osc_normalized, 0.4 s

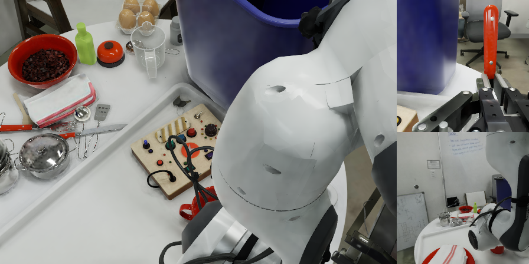R 365 -18 133, -5 -98 -20, -100 5 0, 13. Camera 258 466 914, 30 -48 -82, -85 -53 0

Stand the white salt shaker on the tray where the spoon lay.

[0.000, 0.001, -0.002, 0.001, 0.006, -0.009, -0.18]
